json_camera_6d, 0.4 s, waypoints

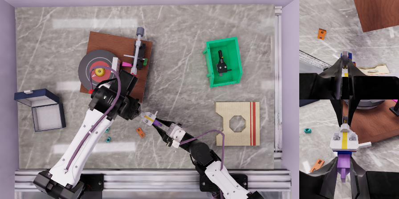R 24 88 760, -85 -51 13, 51 -86 1, 20. L -51 43 741, 13 11 99, 50 -86 3, 10. Camera 856, -1 0 -100
{"right": {"position": [0.024, 0.088, 0.760], "rotation": [-0.106, -0.078, -0.991, 0.511, -0.860, 0.013], "gripper": 0.020}, "left": {"position": [-0.051, 0.043, 0.741], "rotation": [-0.856, -0.490, 0.166, 0.501, -0.865, 0.030], "gripper": 0.010}}

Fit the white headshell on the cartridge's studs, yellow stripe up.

{"right": {"position": [0.024, 0.087, 0.758], "rotation": [-0.103, -0.071, -0.992, 0.507, -0.862, 0.009], "gripper": 0.000}, "left": {"position": [-0.051, 0.043, 0.739], "rotation": [-0.855, -0.493, 0.160, 0.503, -0.864, 0.021], "gripper": 0.000}}
